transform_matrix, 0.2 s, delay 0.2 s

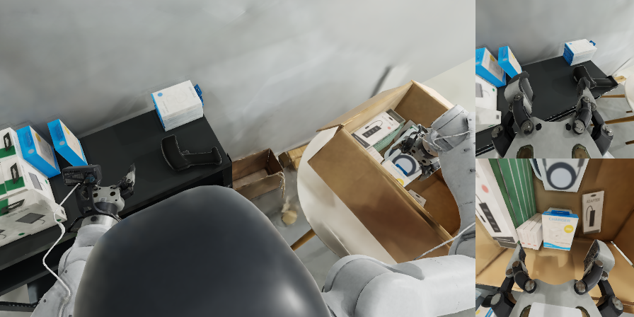R 209 -719 217, 12 -9 -99, -98 -17 -11, 119. L 517 82 398, 90 -38 -21, -39 -92 1, 85. Camera 77 -36 1081, 41 -22 -88, -48 -88 0
right matrix: 0.163 -0.979 0.123 0.209 -0.981 -0.175 -0.089 -0.719 0.108 -0.106 -0.988 0.217; gripper: 0.119
left matrix: 0.196 -0.389 0.900 0.517 -0.077 -0.921 -0.382 0.082 0.978 0.005 -0.211 0.398; gripper: 0.085

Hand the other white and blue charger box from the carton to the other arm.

right matrix: 0.063 -0.992 0.112 0.202 -0.997 -0.066 -0.027 -0.722 0.034 -0.110 -0.993 0.185
